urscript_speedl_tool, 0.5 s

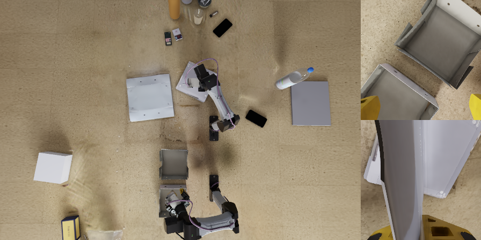R 143 1001 323, 1 96 29, 1 -29 96, 1. L -31 947 -373, -30 87 39, 80 0 60, 78. Camera 1237, 0 100 8, 100 0 0

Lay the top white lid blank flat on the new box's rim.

speedl(in_tool([0.105, -0.127, -0.080, -0.77, 0.44, -0.39]), a=5) # right
rq_move(255) # right
speedl(in_tool([0.000, 0.000, 0.000, 0.00, 0.00, 0.00]), a=5) # left
rq_move(40) # left
